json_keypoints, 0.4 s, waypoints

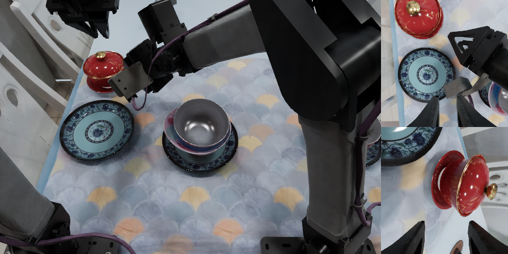R 393 139 100, 41 65 -64, 38 52 77, 39. L 336 164 256, 24 2 -97, 3 -100 -1, 15. Camera -86 -9 553, 58 2 -82, 1 -100 -1
{"right": {"points": [343.4, 60.8, 176.5, 381.6, 123.8, 77.3, 403.8, 154.2, 122.6]}, "left": {"points": [307.0, 161.5, 372.2, 336.7, 146.1, 255.6, 335.7, 181.3, 256.0]}}

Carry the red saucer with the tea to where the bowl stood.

{"right": {"points": [342.7, 53.1, 186.4, 383.3, 116.8, 88.5, 404.8, 146.9, 135.2]}, "left": {"points": [307.1, 161.8, 372.5, 336.7, 145.7, 256.0, 335.6, 181.0, 256.2]}}
